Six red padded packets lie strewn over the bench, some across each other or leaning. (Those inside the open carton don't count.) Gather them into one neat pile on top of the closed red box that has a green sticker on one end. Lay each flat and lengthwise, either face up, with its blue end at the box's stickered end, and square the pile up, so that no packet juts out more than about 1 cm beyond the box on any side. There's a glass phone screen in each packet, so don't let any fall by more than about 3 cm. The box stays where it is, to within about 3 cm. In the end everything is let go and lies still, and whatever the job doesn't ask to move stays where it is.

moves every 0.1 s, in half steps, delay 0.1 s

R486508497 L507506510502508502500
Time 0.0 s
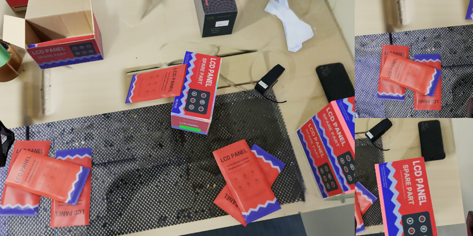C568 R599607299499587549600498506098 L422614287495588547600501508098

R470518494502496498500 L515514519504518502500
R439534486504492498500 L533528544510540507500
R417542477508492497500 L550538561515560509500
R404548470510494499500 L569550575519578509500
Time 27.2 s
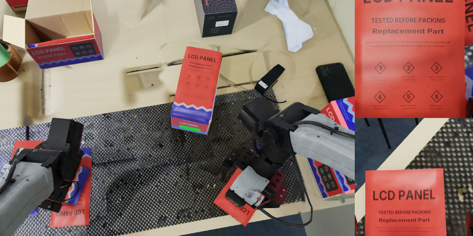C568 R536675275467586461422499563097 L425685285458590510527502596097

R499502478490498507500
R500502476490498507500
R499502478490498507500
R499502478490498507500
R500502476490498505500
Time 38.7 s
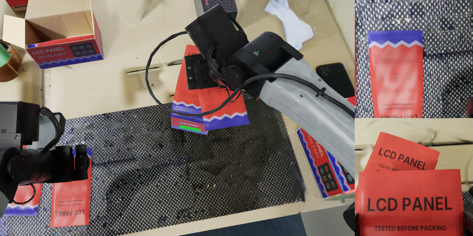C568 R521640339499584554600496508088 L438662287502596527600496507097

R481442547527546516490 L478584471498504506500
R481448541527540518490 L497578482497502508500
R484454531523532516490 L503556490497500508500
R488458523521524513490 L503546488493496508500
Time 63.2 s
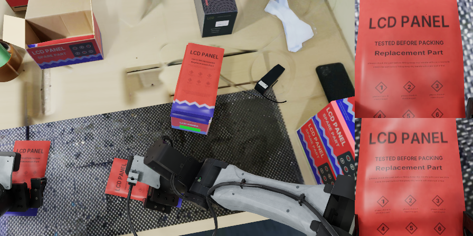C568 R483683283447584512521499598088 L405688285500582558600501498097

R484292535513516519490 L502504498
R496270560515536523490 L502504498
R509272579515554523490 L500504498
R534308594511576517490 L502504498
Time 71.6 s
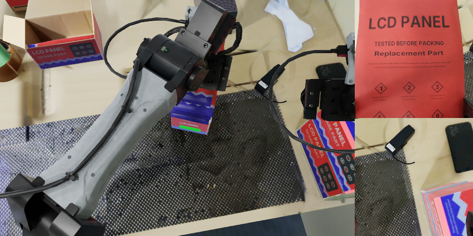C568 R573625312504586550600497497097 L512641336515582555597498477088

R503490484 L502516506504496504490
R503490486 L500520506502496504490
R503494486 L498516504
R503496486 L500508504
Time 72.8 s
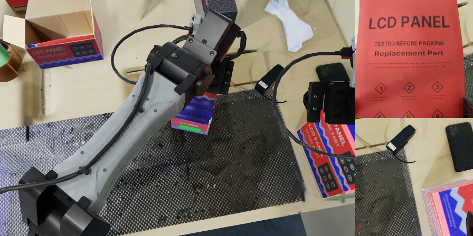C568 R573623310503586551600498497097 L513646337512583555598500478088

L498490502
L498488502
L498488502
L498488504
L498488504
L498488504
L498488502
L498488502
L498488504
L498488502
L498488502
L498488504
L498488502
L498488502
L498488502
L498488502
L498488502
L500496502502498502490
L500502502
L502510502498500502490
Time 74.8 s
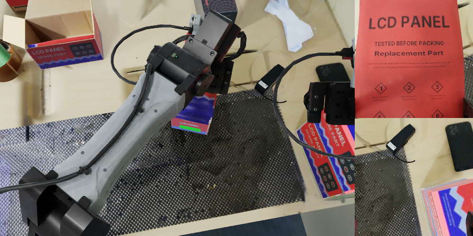C568 R573623310503586551600498497097 L512646337511582555598501479088

L502520502496500504490
L502526502
L502526502496500504490
L500518502
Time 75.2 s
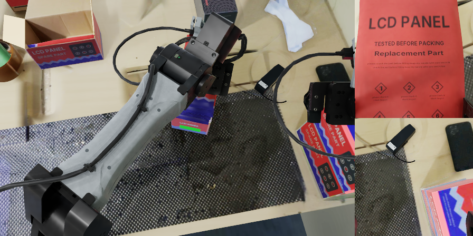C568 R573623310503586551600498497097 L513649337510583554598502479088

L500518502
L500516500496500502514
L500514500496500502511
L500510500498500502508
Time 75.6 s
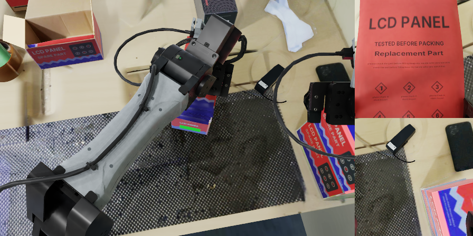C568 R573623310503586551600498497097 L513650338510584554598502479093

L500508500
L500506500
L500506500
L500508500
L500508500
L500492498500500500500
L498476498502500498500
L485442489504498496500
L469406480506498494500
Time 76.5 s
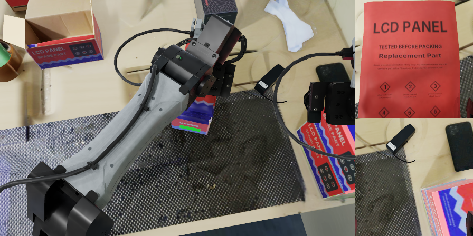C568 R573623310503586551600498497097 L512651337509584553598503479097

L430392461507494492500
L399380447508490493500
L378398438504488494500
L374430440500488496500
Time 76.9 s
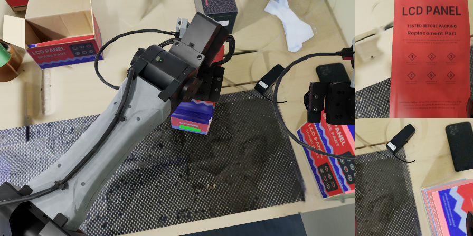C568 R573623310503586551600498497097 L502641330507584553598503482097

L395464447494492500500
L417480453492496499500
L446482462
L462480469
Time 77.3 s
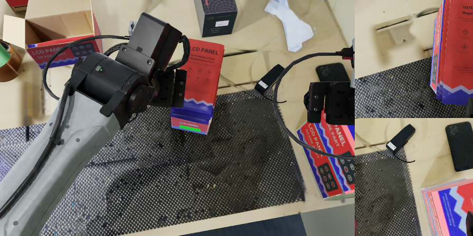C568 R573623310503586551600498497097 L485636323502585552599503490097

L477478479
L487480485
L493480488
L495480490
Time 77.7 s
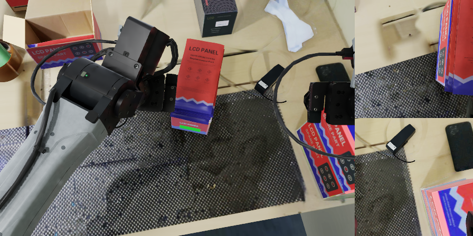C568 R573623310503586551600498497097 L482636321502586551599503490097

L495480490
L495480490
L495480490
L495480490
L495480490
L495482492
L494488494
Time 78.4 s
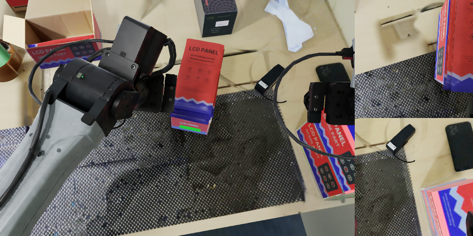C568 R573623310503586551600498497097 L482634320504586552599502489097

L498498498
hold
hold
hold
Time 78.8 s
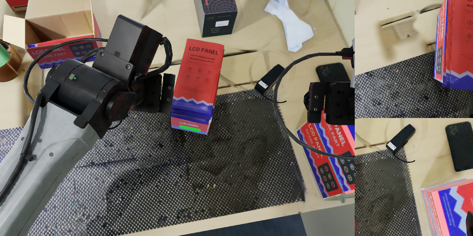C568 R573623310503586551600498497097 L482633320505585552599501488097

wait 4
L508508493494500502488
L519512485490500501488
L546522471484504501482
L572528465480506501488
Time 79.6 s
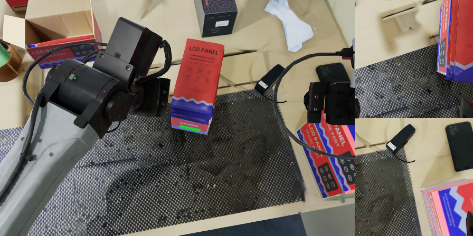C568 R573623310503586551600498497097 L481635317503588547599503487083

L597540454474506498482
L605548451470506498487
L601560452470504498482
L597570458472502498487
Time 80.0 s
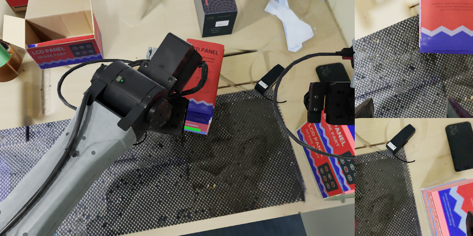C568 R573623310503586551600498497097 L493642307503595532598504480059

L574582475480498497494
L553590489488496497500
L532586504492496497500
L516588507492496501500
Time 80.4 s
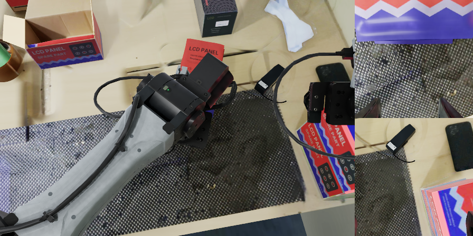C568 R573623310503586551600498497097 L503652303505597524598501478050

L515574515494496502500
L513560519494498504500
L513542521
L512530525
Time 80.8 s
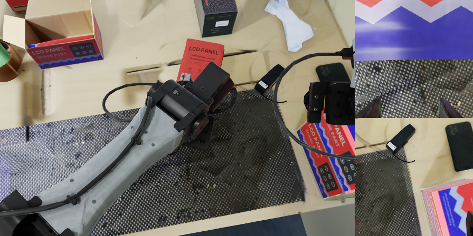C568 R573623310503586551600498497097 L505662304503598521598501478050

L514514529
L516504529
L515504523
L513508517
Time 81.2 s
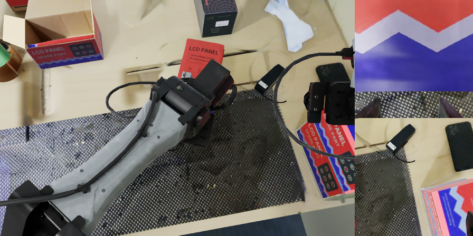C568 R573623310503586551600498497097 L505663307503598520598501479050

L511510513
L509508513
L509508513
L509508513
L509508513
L509508511
L509508511
L509508511
L509508511
L509508511
L509508511
L509508511
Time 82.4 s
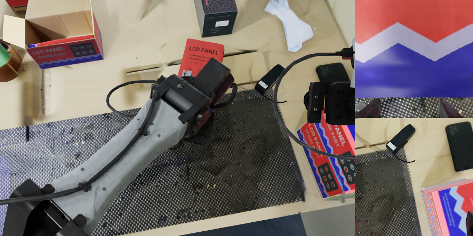C568 R573623310503586551600498497097 L506663307503598521598501479050

L507508508
L506506506
L504502504
hold
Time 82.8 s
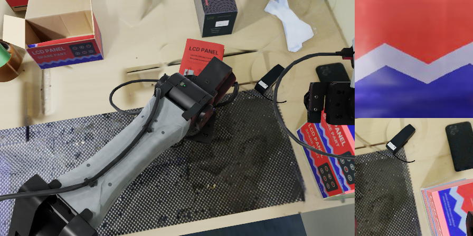C568 R573623310503586551600498497097 L507665308503598520598501479050

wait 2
L502500504
L503500508
L503500510
L501500512
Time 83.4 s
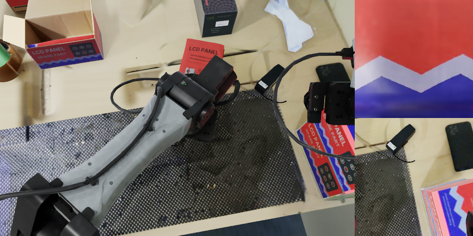C568 R573623310503586551600498497097 L507664309504598521598501479050

L499500510
L499500508
L500502506
L498502504
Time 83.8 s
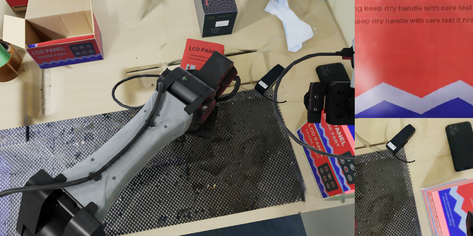C568 R573623310503586551600498497097 L508664311503598521598501479050

L498502504
hold
hold
hold
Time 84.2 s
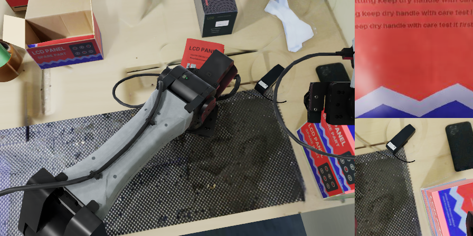C568 R573623310503586551600498497097 L508664312504598521598501478050

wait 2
L498502502
L500502504
L500502506
L500502506
L500502506
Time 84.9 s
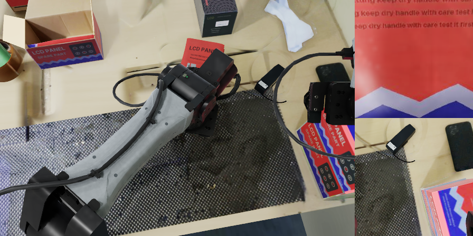C568 R573623310503586551600498497097 L508664312504598520598501478050

L500502506
L500502506
L500502504
L500502504
L500500504
L500500504
L500500504
L500500504
L500500504
L500500504
L500500504
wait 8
L500500504
L500500506
L500500506
L500500506
